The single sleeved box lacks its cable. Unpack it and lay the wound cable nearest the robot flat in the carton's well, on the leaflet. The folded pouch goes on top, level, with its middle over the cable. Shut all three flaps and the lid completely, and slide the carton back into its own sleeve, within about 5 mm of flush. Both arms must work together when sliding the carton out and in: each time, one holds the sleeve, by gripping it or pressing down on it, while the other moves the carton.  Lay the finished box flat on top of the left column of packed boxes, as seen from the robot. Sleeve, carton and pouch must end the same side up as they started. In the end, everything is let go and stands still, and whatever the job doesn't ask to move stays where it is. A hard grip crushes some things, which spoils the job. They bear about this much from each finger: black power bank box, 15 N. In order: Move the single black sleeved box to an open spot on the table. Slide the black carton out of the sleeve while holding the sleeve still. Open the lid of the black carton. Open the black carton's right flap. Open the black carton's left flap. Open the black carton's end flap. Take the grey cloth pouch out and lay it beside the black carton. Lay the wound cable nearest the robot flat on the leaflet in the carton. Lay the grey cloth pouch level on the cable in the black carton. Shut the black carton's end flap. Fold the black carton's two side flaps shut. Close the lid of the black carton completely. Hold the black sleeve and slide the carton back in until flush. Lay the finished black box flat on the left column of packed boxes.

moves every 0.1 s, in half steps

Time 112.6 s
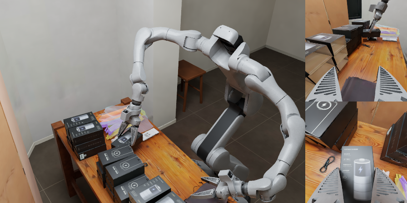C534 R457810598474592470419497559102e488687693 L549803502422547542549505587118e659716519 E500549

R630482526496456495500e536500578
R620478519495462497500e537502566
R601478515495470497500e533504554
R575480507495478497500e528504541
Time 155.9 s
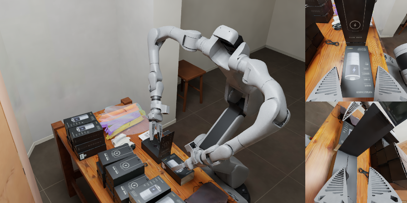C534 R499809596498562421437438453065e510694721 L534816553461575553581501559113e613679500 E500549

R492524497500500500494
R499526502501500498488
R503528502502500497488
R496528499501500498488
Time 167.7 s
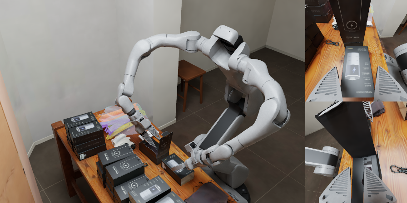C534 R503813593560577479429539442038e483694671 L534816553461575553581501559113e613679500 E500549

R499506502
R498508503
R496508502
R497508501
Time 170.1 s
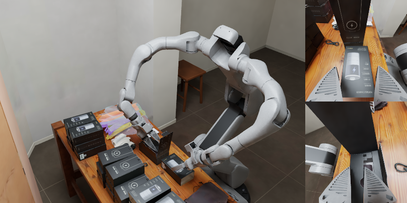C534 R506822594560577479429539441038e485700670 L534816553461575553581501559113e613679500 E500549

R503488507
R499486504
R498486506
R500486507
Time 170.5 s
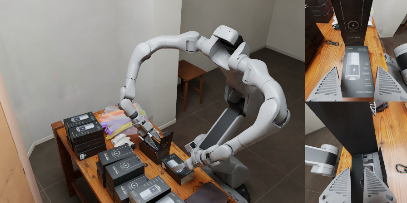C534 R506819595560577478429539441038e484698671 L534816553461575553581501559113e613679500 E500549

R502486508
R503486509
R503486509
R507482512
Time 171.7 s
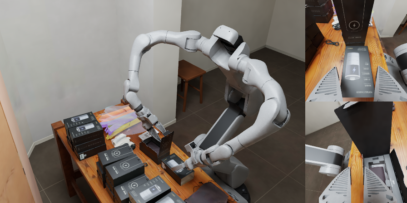C534 R514811601560577479429539441038e484689680 L534816553461575553581501559113e613679500 E500549

R506498509
R503500509
R507500512
R508500510
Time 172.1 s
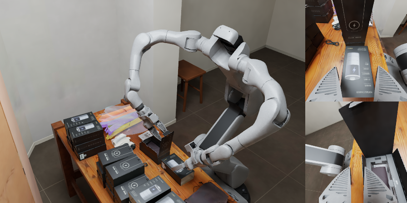C534 R515811602560577479429539441038e484688681 L534816553461575553581501559113e613679500 E500549

R496494502
R486486493
R479482488
R481482485
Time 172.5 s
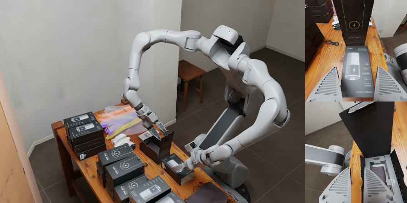C534 R513808601560577479429539441038e484687680 L534816553461575553581501559113e613679500 E500549

R480488494502488504500
R476490500502474508500
R473490501501468513500
R474490499501466513500
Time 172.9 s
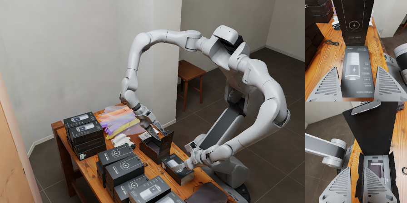C534 R509807602558581491439536430038e483685674 L534816553461575553581501559113e613679500 E500549

R474490499502466511496
R473490501502466511500
R473490501501466513495
R474490499501466513500
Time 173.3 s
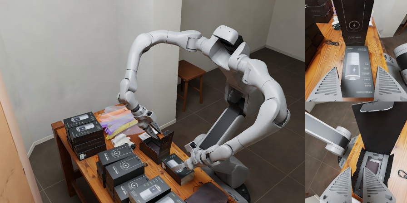C534 R503805603552585506455533417032e482683665 L534816553461575553581501559113e613679500 E500549

R474490499502466511500
R474490499502464511500e503474449
R477496501501464513500e506470448
R478500504503462514500
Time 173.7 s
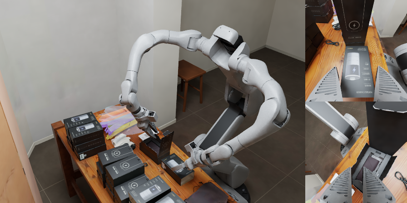C534 R499804604541589519474531409032e483679655 L534816553461575553581501559113e613679500 E500549

R482504505503462514500
R484506506501464513500
R486504507502464511500
R484504509504462512500e514470454
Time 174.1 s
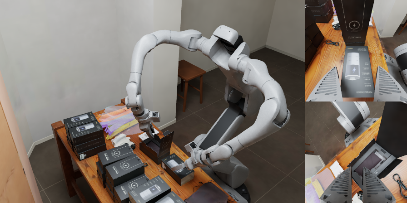C534 R495806605527592529496531405032e484677648 L534816553461575553581501559113e613679500 E500549

R486506510504462512500e515466452
R485502504501462513500
R485504504501462513500
R486504507503464514500
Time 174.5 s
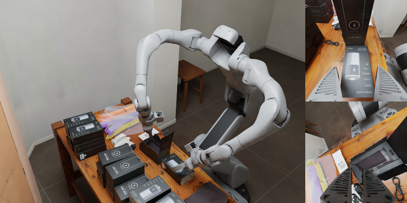C534 R492807606510593535519533408032e487672640 L534816553461575553581501559113e613679500 E500549

R486504510504464512500
R483504508504464512500
R489502505502478508500
R497506505501486506500
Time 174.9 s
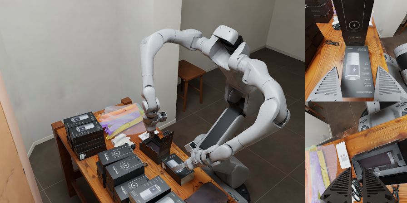C534 R490808607496593537535536414032e490669635 L534816553461575553581501559113e613679500 E500549

R491510506501486506500
R494510505501484506500e512488479
R494510505501486506500e512488479
R493506503501486506500
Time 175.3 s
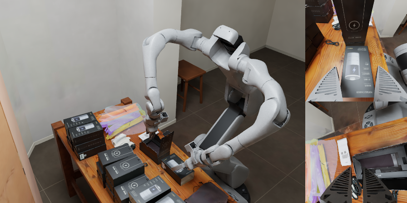C534 R490810608489592537542538418032e492668632 L534816553461575553581501559113e613679500 E500549

R493506503501488506500
R494506505501488506500
R494506505501490506500
R495506504501492506500
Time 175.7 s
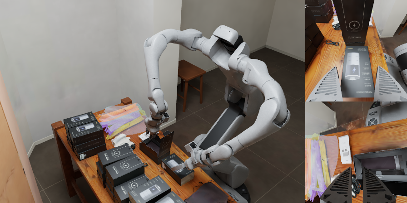C534 R489812609483591537548540422032e493667630 L534816553461575553581501559113e613679500 E500549

R493506503499492504500
R495504504501494503500
R495502504501494503500
R493504503501494503500
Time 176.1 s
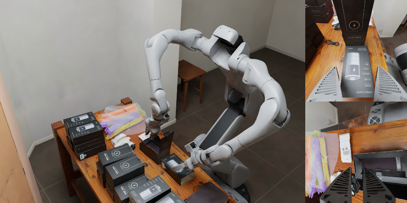C534 R489812609480591536551541424032e494667629 L534816553461575553581501559113e613679500 E500549

R495504504501494503500
R495504504501492503500
R495506504501492503500
R495506504501494503500
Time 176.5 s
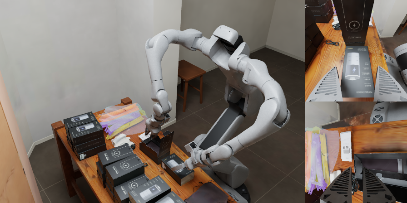C534 R488813609476591535554542427032e494667628 L534816553461575553581501559113e613679500 E500549

R495504504501494503500
R497506505501494503500
R497506505501494503500
R497504505
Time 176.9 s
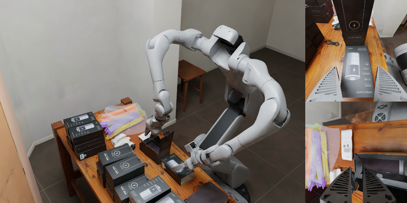C534 R488814609474590534557543430032e495667627 L534816553461575553581501559113e613679500 E500549

R498502506
R498502503
R498502503
hold
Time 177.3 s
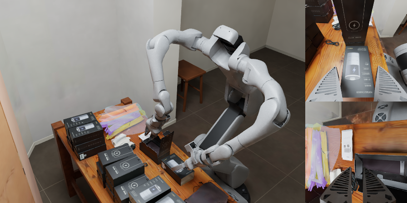C534 R488814609473590534557543430032e495667626 L534816553461575553581501559113e613679500 E500549

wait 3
R499512502502498501500
R496524502502496501500
R496530502
R496530502500498500500
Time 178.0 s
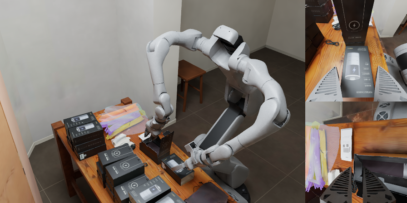C534 R487819610472590534558544431032e495670626 L534816553461575553581501559113e613679500 E500549

R497520501
R497514501
R497512501e492514509
R496514502e490516510
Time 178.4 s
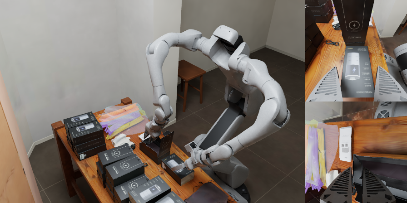C534 R487822611472590534558544432032e495674626 L534816553461575553581501559113e613679500 E500549

R499514502
R495508504
R490502508
R491496506
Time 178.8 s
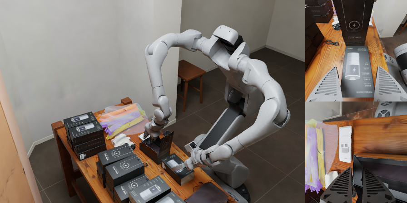C534 R486823612472590534558544432032e494675627 L534816553461575553581501559113e613679500 E500549

R496492502
R496488499
R496488499
R492484502e492488516
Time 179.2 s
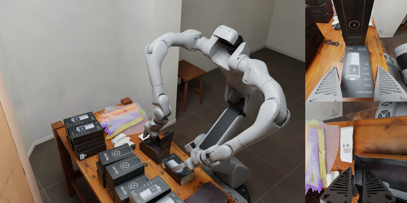C534 R485822613472590534558544432032e493673628 L534816553461575553581501559113e613679500 E500549

R492480504e489486519
R491478506
R490478508
R487480508
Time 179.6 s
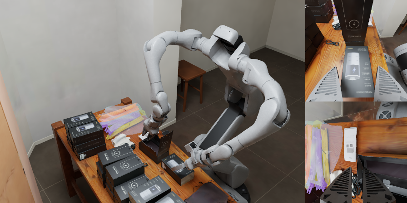C534 R484818615472590534558544432032e492671631 L534816553461575553581501559113e613679500 E500549

R486484510
R488488511
R488492511
R489496509
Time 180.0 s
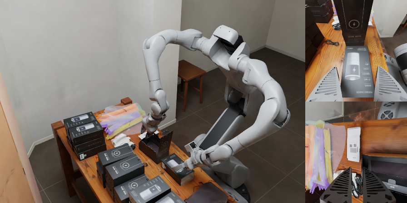C534 R482817617472590534558544432032e491669633 L534816553461575553581501559113e613679500 E500549

R490498508e489500519
R492498509e489502519
R496500509
R504490498
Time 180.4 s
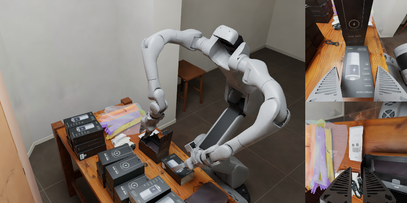C534 R480817618472590534558544432032e490669635 L534816553461575553581501559113e613679500 E500549

R510482490
R512478486
R515488481493500496513
R520498477488500492513
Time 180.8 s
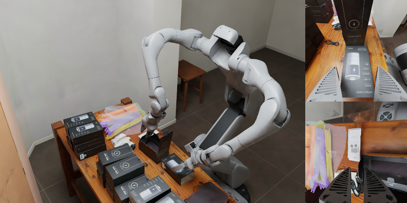C534 R483815616474591532559541431040e490667636 L534816553461575553581501559113e613679500 E500549

R518502474487500491508
R517502471488500489500
R517500471488500489516e488498528
R519500472488500489516e487498530
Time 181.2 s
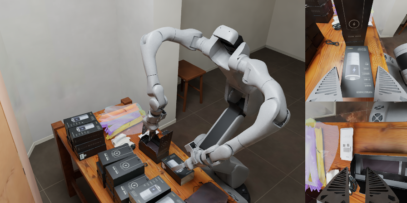C534 R486816611480595524562531428054e488666640 L534816553461575553581501559113e613679500 E500549

R520502475486500488509
R520502475488500489500
R510498485492500494500
R510498485493500496516
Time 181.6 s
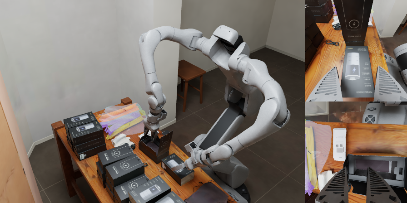C534 R490816608486597517563522426063e487666644 L534816553461575553581501559113e613679500 E500549

R511500481492500494516
R512500479490500493508
R512500482491500492500
R510498485493500493500
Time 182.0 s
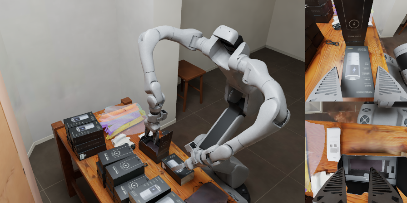C534 R493817605491599512564515425074e486666646 L534816553461575553581501559113e613679500 E500549

R507498486493500496500
R503498488
R504498491495500497516
R503500488493500496516
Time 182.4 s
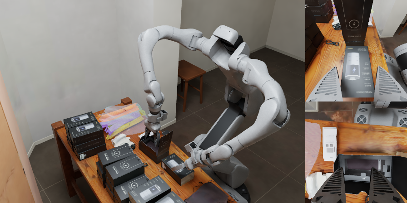C534 R494817602494599508565510424084e485666648 L534816553461575553581501559113e613679500 E500549

R505500489495500497509
R504498493497500498500
R504498493497500498500
R503500492497500498500
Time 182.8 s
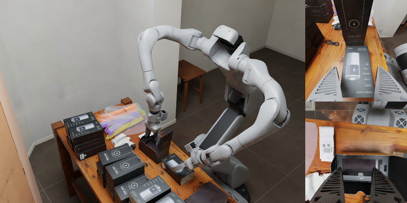C534 R495817601496600505565507424089e485666649 L534816553461575553581501559113e613679500 E500549

R503500492497500498500
R504500493
R503500495498500496500
R503500495
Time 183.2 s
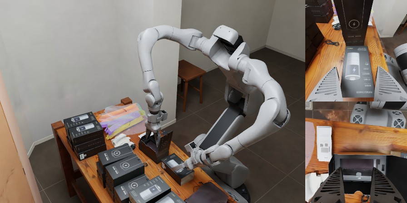C534 R496818600497600504565504424089e485666650 L534816553461575553581501559113e613679500 E500549

R503500495
R503500495497500498500
R504500493
R503500495
